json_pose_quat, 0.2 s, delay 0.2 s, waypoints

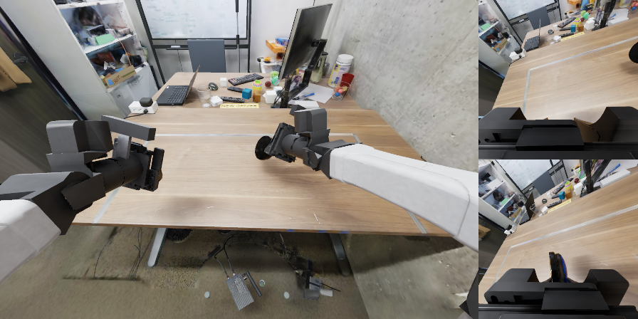R 506 -65 135, 81 29 -52, 2 -88 -47, 30. L 371 282 178, 81 0 -59, -15 -97 -21, 55. Camera 98 28 532, 69 2 -73, 2 -100 -1
{"right": {"position": [0.506, -0.065, 0.135], "rotation": [0.219, -0.865, 0.098, -0.440], "gripper": 0.030}, "left": {"position": [0.371, 0.282, 0.178], "rotation": [0.060, -0.884, 0.115, -0.449], "gripper": 0.055}}

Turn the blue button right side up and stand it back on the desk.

{"right": {"position": [0.458, -0.107, 0.139], "rotation": [0.073, -0.871, -0.036, -0.484], "gripper": 0.000}, "left": {"position": [0.372, 0.281, 0.178], "rotation": [0.058, -0.884, 0.117, -0.449], "gripper": 0.056}}
